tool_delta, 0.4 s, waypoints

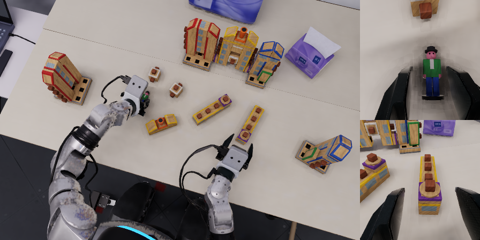R 178 785 169, 49 27 83, 86 -1 -50, 55. L -122 837 326, 28 77 58, 89 2 -46, 36. Camera 857, 0 96 29, 100 0 0

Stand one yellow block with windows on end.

R500500500500500500501 L509503472499500499501
